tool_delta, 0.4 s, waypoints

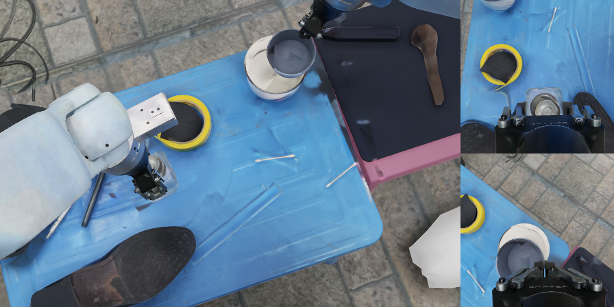R 119 1060 526, -20 98 10, 54 2 84, 3. L -116 1074 293, 16 98 8, 44 0 -90, 54. Camera 1196, 0 96 29, 100 0 0

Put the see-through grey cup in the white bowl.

R522495520501498482497 L500500500500500500459
